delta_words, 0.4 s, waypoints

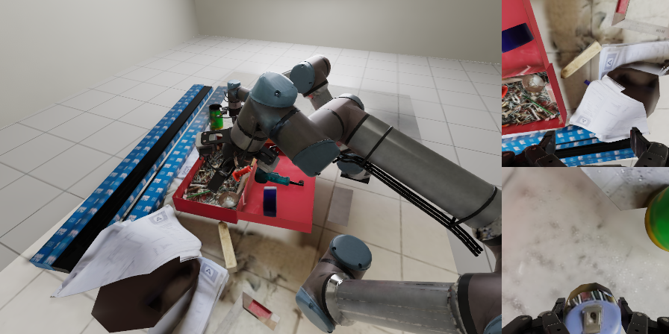R -97 851 1311, 0 100 0, -22 0 98, 65. L -82 453 464, -42 89 19, -40 0 -92, 87. Camera 872, 0 66 75, 100 0 0

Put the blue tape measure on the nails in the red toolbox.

R left 58 up 148 near 130 tipaway 0 close 40 L open 1
